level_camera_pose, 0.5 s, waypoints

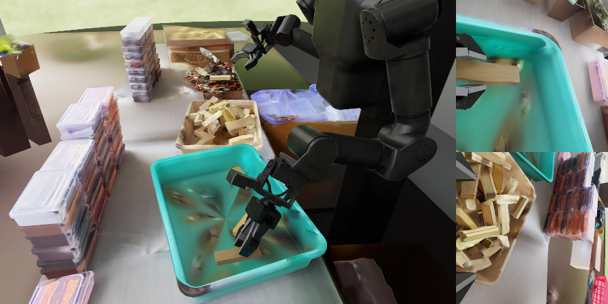R 38 407 1328, -70 58 -42, -50 2 86, 107. L 34 603 501, -50 75 -42, -27 33 91, 34. Camera 688, 0 54 84, 100 0 0
R509602582430558458450502586107 L509651375450575458473533591034

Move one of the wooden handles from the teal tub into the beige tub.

L508631421435574485517534593016
